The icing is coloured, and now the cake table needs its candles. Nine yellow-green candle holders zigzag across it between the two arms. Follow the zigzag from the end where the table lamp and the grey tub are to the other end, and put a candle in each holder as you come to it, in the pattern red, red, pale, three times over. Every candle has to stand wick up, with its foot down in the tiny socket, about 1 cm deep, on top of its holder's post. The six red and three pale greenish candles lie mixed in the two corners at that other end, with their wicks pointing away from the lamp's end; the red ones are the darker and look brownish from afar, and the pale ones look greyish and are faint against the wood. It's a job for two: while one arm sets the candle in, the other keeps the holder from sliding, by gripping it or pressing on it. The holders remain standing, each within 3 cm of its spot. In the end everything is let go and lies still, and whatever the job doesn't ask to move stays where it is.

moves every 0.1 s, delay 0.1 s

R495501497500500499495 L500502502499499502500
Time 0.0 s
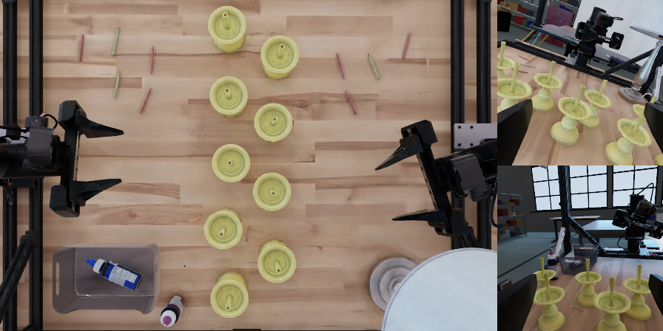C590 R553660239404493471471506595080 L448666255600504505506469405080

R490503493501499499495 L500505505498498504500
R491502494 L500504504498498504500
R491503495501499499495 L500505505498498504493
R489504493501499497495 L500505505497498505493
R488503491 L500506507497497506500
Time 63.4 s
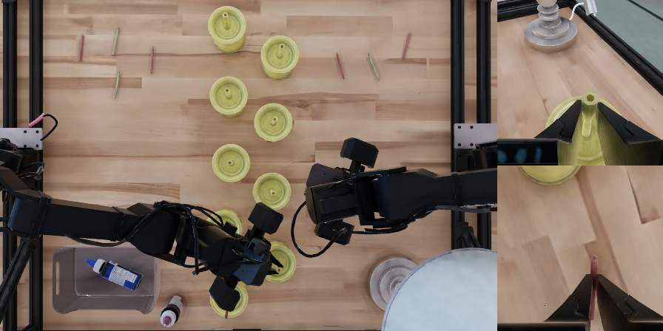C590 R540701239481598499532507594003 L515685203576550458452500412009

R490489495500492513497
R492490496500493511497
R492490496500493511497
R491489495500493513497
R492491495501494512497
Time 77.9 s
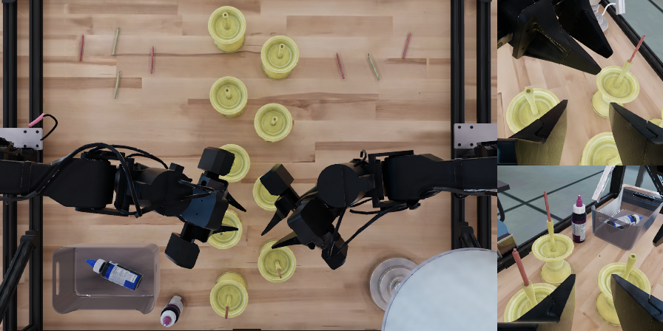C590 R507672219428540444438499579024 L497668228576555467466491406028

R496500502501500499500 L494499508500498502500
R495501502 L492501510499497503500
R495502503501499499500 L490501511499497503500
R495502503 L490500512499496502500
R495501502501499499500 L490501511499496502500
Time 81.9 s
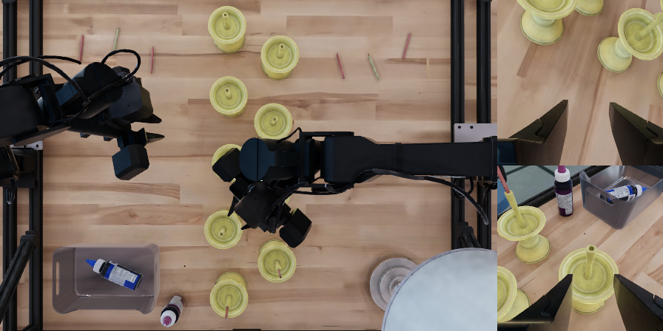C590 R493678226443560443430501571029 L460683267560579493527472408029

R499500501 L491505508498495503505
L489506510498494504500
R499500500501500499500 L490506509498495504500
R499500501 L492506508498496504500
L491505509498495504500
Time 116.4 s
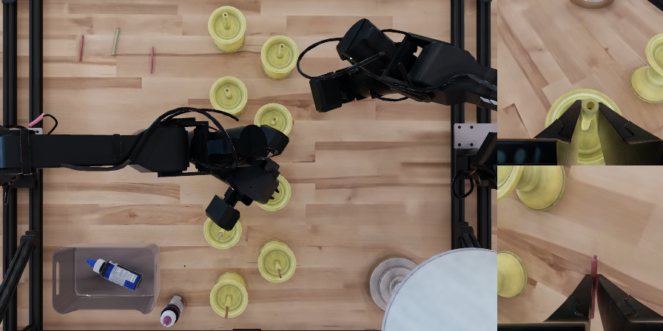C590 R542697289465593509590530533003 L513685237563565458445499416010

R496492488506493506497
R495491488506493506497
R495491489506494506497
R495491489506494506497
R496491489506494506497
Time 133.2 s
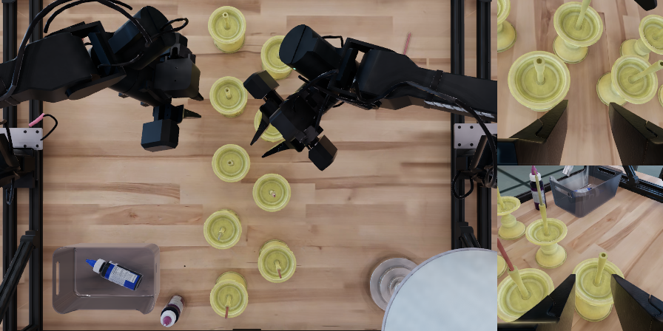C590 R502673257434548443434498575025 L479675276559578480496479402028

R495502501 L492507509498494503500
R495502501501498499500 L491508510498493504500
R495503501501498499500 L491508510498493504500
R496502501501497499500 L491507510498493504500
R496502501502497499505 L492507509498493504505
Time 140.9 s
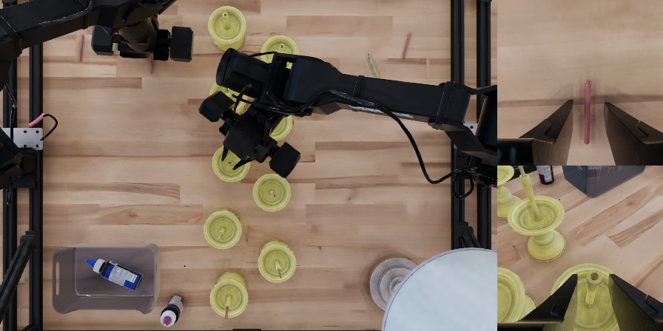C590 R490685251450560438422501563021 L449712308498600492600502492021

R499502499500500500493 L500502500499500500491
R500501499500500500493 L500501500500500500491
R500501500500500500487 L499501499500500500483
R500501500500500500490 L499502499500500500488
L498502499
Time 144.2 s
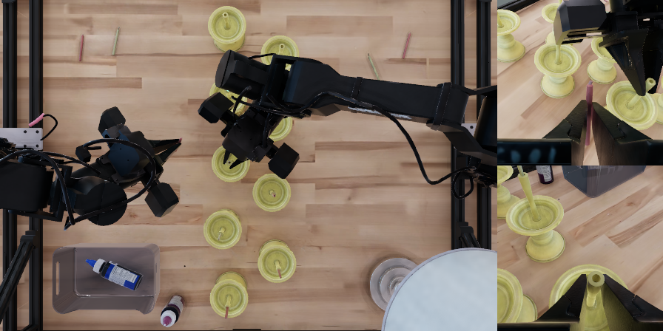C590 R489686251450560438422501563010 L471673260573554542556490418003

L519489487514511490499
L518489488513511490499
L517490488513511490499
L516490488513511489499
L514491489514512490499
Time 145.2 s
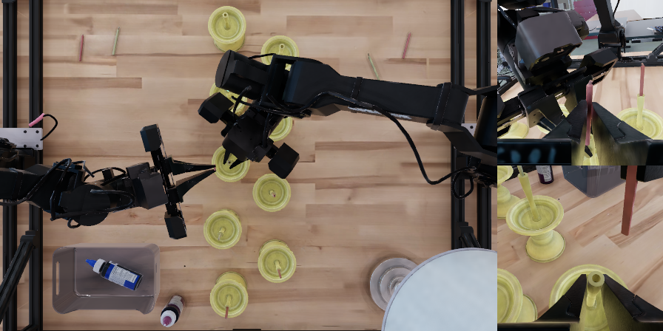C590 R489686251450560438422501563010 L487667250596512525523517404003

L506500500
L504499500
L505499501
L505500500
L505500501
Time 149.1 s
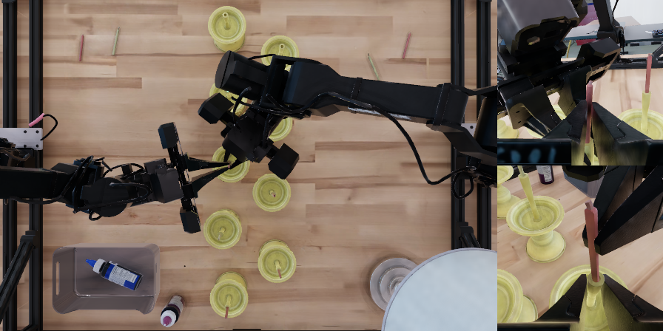C590 R489686250450560438422501563010 L492672251597509524523512403003

L500504502495501499499
L500504503494501499499
L500504502495500499499
L499504501
L499504501498500500499
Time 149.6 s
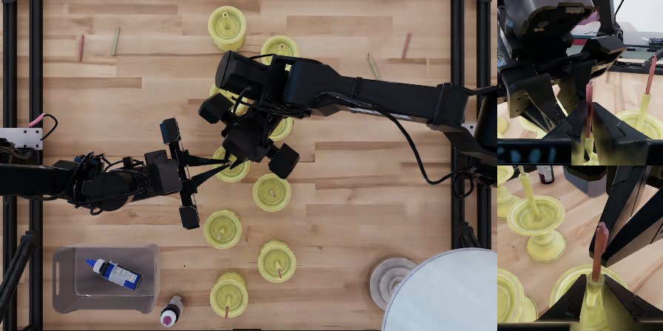C590 R490686251450560438422501563010 L492674252597509523523502403003

L500503501
L500502501
L500502501
L500502500
L500502501
hold
L500501500500500500516
L499500500500500500517
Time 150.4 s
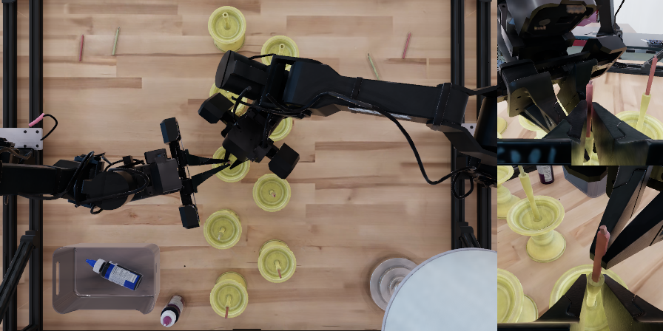C590 R489686251450560438422501563010 L492674252597509522522501403004

R500500500500500500514 L499500500500500501513
R501500500500500500514 L500498500
R501500500500500500511 L496496500500500500507
L491495500500501500506
R502496503500500500506 L488495503500502501505
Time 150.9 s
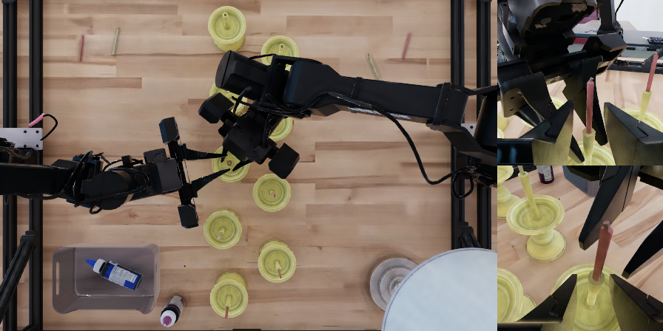C590 R490686251450560438422501563022 L491674252597510522522502403022

R505494505500500499505 L488496506501504503500
R506492508 L489495508501505504500
R505494505 L491496506500504503500
R505493506500501500500 L493497506500503503500
R507492508500502499500 L495496507501503503500
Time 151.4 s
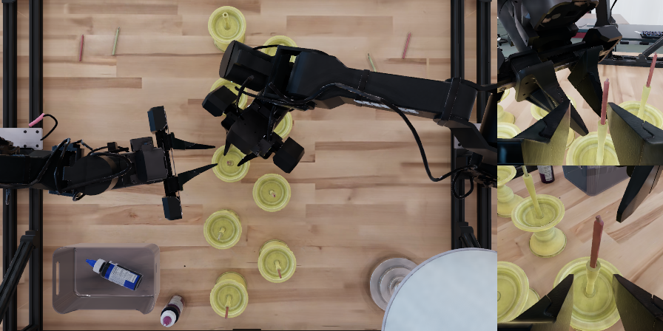C590 R492683253450561438423502564027 L486672255598514516516502401025

R508490508499502499500 L495497508501504503500
R508491509499502499500 L495496508501505503500
R508491509500502499500 L495496508500505503500
R508491509500502499500 L495496508500504504500
R505494506 L497497505500503502500
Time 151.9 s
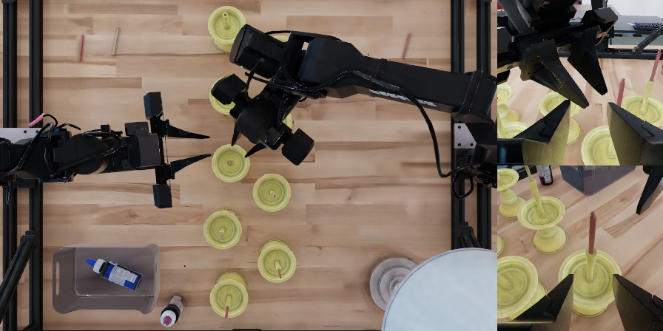C590 R495679258449561439425504566027 L484670259598519510509503400025

R505493506500502499500 L499498504501503502500
R507491507500502499500 L500499505501503502500
R508490509500503498500 L500498505501503502500
R508490509500503498500 L500499505500503502500
R508491508499503498500 L500498506500504502500
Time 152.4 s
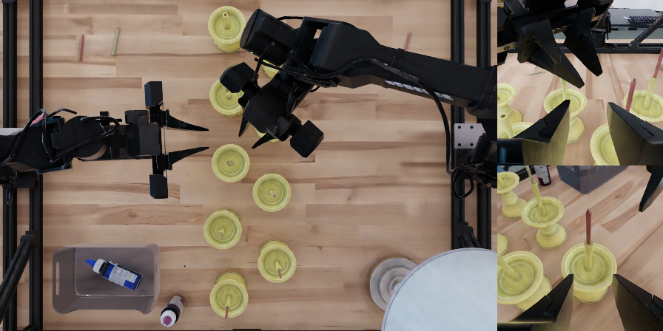C590 R499675262448563441428505569027 L484670262597523505505504400025

R508490508499503498500 L500498506501504503500
R507491508500503498500 L500498505501503503500
R508492509500504498500 L503499504501503502500
R510494510500505497500 L505501504500504502500
R511494510499505497500 L507501504500504502500
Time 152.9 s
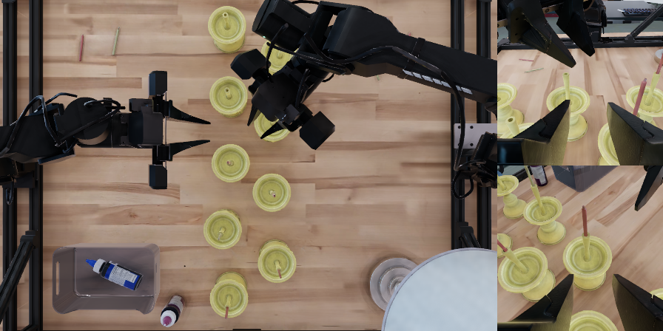C590 R503670266447564444432508573027 L484669265596527500499504400025

R511495509499505497500 L506501504500503503500
R510495509499505497500 L506502505501503503500
R508496507500504498500 L505501504501503502500
R509499507500504497500 L506501503501503502500
R511504507500505496500 L506502503500503502500
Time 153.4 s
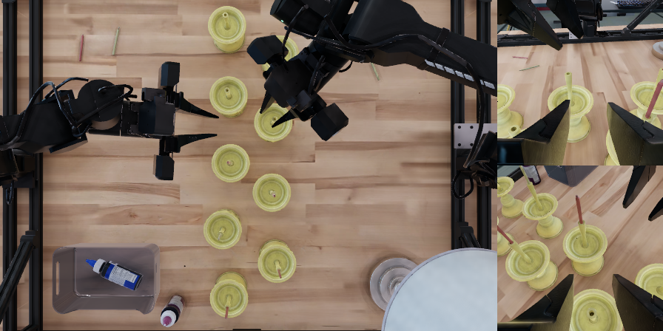C590 R507668270446566448439512578027 L487671267595531495493504400025

R513505508499506496500 L507502503500503502500
R513505509499506496500 L507502503500503502500
R512504509499506496500 L507502504501503503500
R509504506500504497500 L505501503501503502500
R509505505499504497500 L505501503501503502500
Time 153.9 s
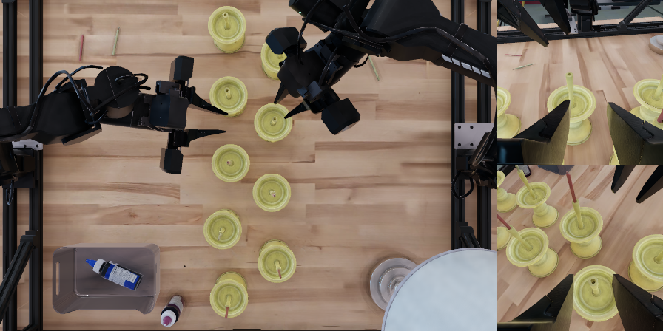C590 R513670274446569453447516584027 L491672269593535490488504401025

R510506506499505497500 L505501503500503502500
R512508507499507496500 L506501503500503502500
R511507506500507496500 L506501503500503502500
R512507507499506496500 L506501503501503502500
R510506506499505497500 L504502502501502502500
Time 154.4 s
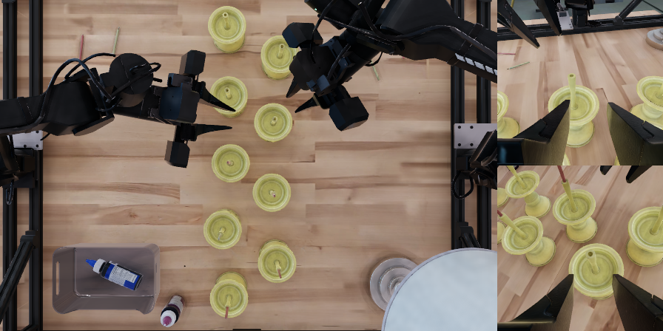C590 R518673277446572457457520588027 L494673271591538485483504402025

R510506506499505497500 L505502502501503502500
R510506506500506496500 L505501502500503503500
R512507507500507495500 L505501502500503503500
R512508507499507495500 L505502502500503503500
R512508507499507496500 L505501503501504502500
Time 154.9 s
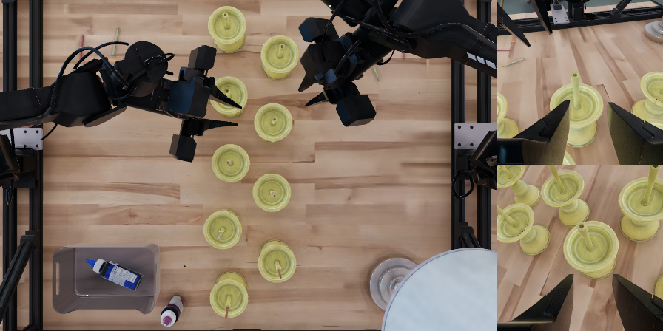C590 R524676281447575462467523592027 L496674272589542481478503402025

R508505505500504498500 L504500502501503501500
R508504505500505497505 L503500501500503502500
R510506506499506496505 L504500502500503502500
R511507507499507495500 L504500502500503503500
R512508507499507495500 L504501502501503503500
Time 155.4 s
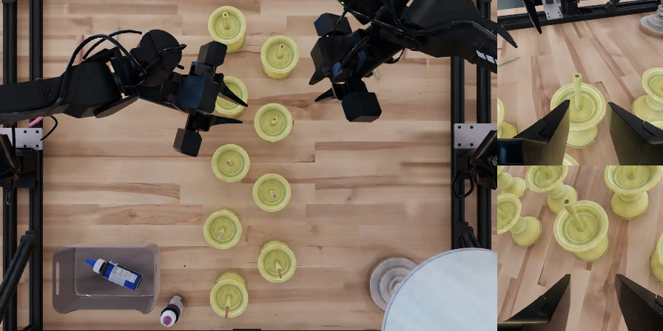C590 R529679284448578467478526594031 L499675273586545477473502404025

R511506506500507496500 L505500502501503502500
R511507506499507496500 L504501502501504502500
R511507507499507496500 L504501502501504503500
R512507507499507495500 L504501502500504503500
R512507507499508495500 L504500502500504503500
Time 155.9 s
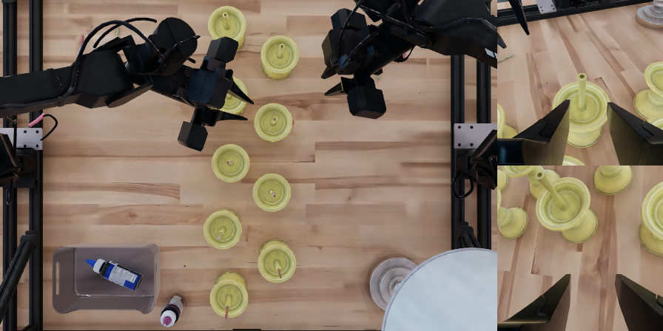C590 R535683287450582472492528596031 L501676274582549472467502406025

R509505505500506496500 L502500501500503502500
R509506505499507496500 L502500501501503502505
R510506506499508495500 L502501501501504503505
R512508507499508494500 L503500502501504503500
R512507507499508495500 L503500501500504503500
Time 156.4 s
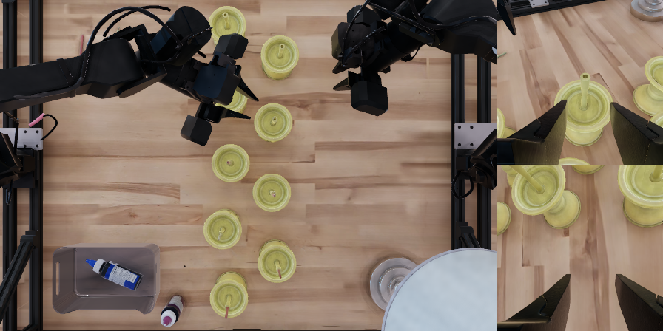C590 R540686290454586477507529595031 L503677275578553468461501408030

R507505504500505497500 L502499500500503502500
R507504504500506496500 L501499500500503502500
R509505505499508495500 L501500501501503503500
R512508506498509494500 L501500501501504503500
R511507506499508495500 L501500500500504503500
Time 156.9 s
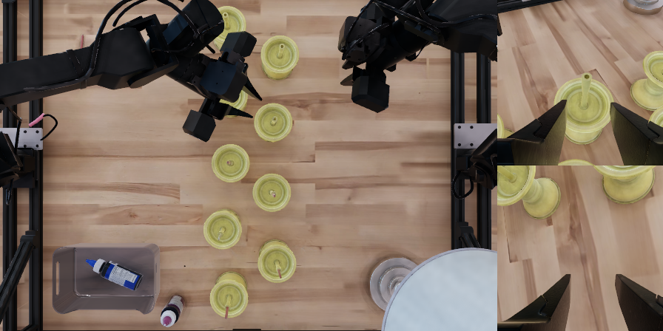C590 R544688293458589482520529594031 L504677276574557463456499410030

R511506506500509495500 L501500500500503502500
R511507506499510493500 L501499500
R512507507499511493500 L501499500501502501500
R508505505499507495500
R508505504499508495500
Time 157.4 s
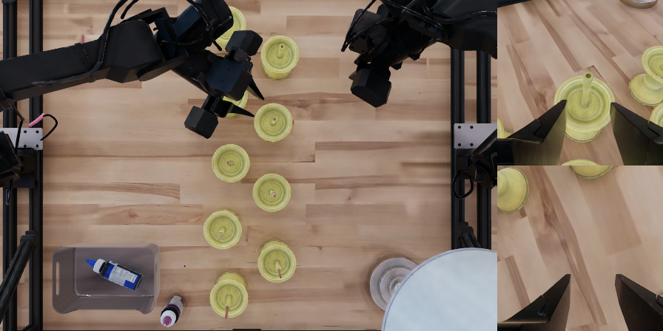C590 R550691296465593487538527588031 L504678276570559461452498412030

R510506506499510494500
R511507506499512493500
R511507506499511493500
R510506505498511492500
R510506505498511493500
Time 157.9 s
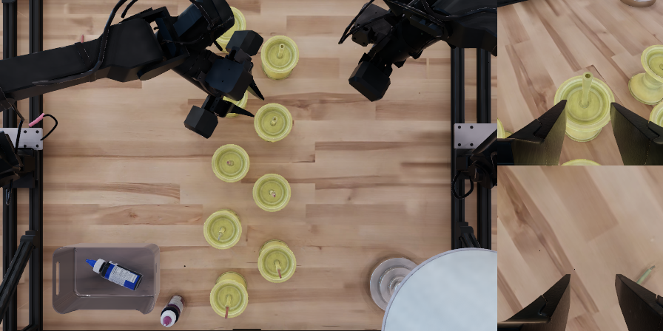C590 R555694299473596491555523580031 L504678276570559460452499412030

R506503503499507496500
R505503503500507496500
R506504503499508494500
R507504504499509494500
R506503504500507495500
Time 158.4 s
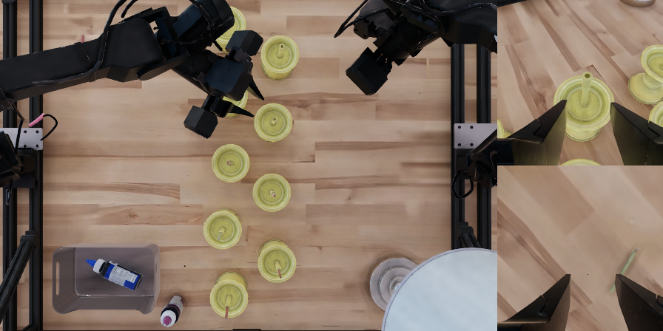C590 R558696300482598493568518571031 L504678276570559460452498412030

R504503503500508495500
R505503502499509495500
R504502503499509495500
R504502502499508495500
R502502501499505497500
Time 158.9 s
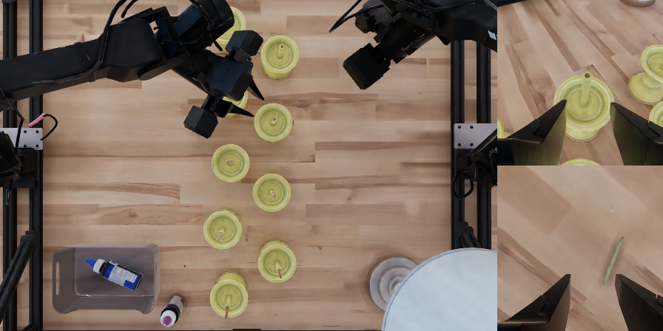C590 R561697302489599494579512560031 L504678276570559460452498412030

R503502501499505497500
R503502502499506495500
R504502503500508494500
R505502502500509494500
R503501501500506497500
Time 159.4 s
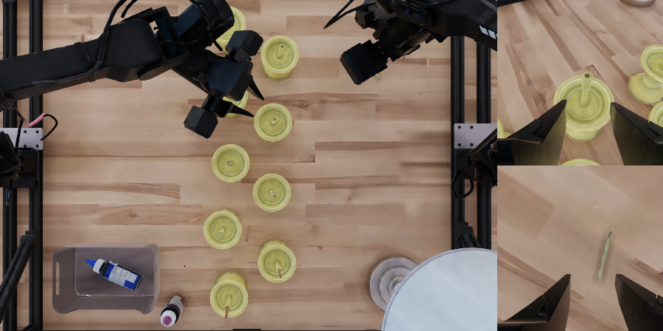C590 R563698303497600494586506551031 L504678276570559460452498412030

R502501501499505497500
R503502502499507496500
R504502502499508495500
R503502502500507496500
R502501502500506496500
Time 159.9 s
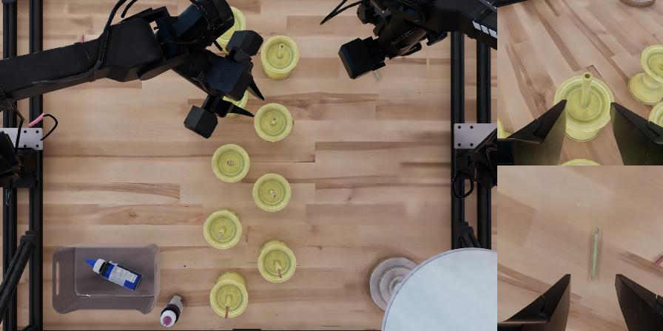C590 R564699303503600493592500540031 L504678276570559460452499412030

R503502501499506496500
R502501501499504498500
hold
hold
hold
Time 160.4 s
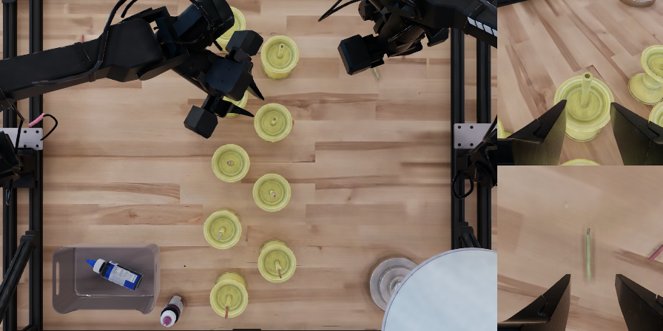C590 R565700304506599492594497534031 L504678276570559460452498412030

hold
R500503500 L501502500
R500505500 L504502498
R500509499500499500494 L507505496500500500496
R500511499500498500494 L508505496
R501511499 L507505496
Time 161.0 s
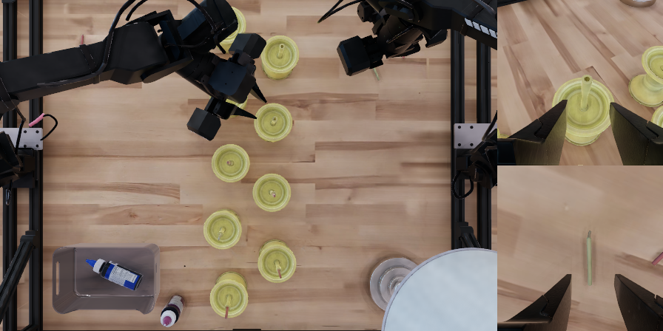C590 R565702304506599492594497535028 L506679275570559460451499413028

R500509500500499500494 L506504496
R500509499500499499494 L506505496
R500508499 L506504497
R500506499 L505503498
R500506500 L504503499
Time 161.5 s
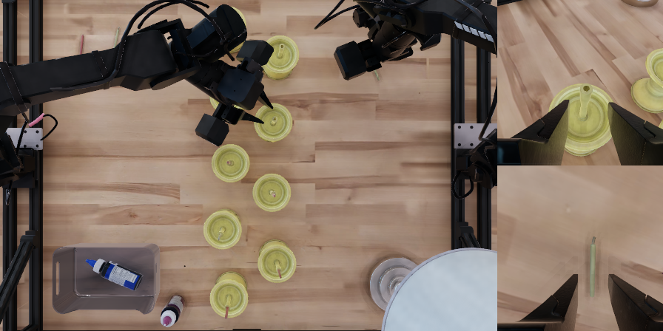C590 R565706303507599492593496537021 L509681273570559460451499413027

R501506500 L504503498
R501506500500499500500 L504502498
R501505499 L504502498
R500504500 L503502499
R500504500 L503502499500500500495
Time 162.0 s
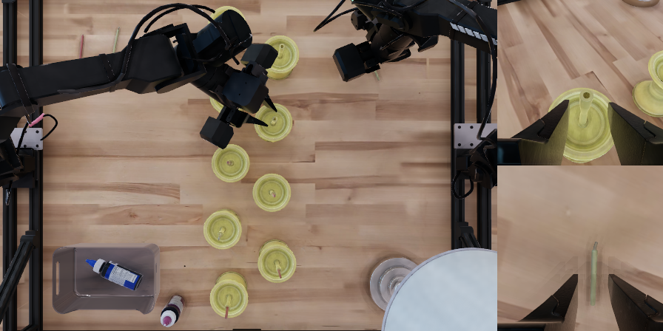C590 R565709303507599492593497538021 L511682272570559460451499413027

R500504500 L503503498500500500495
R501505499 L503503498
R501504499 L503503499
R501504499500499500495 L503503499
R501505500500500500495 L503503498
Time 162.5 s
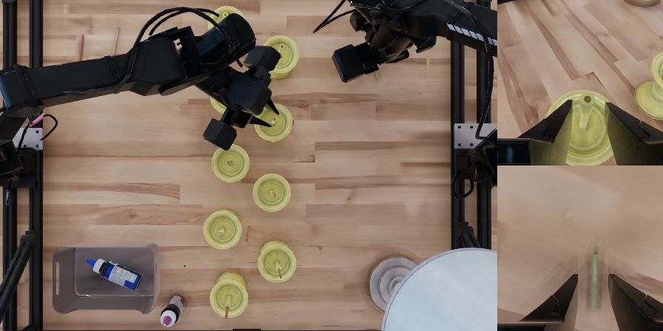C590 R565710303507599492593497538020 L512683271570559460451498413022

R500505500 L503503498
R500503500 L502502499
R501503499 L502501499
R501502499499500500494 L501501501500500500493
R501502499499500500494 L501501500500500500493
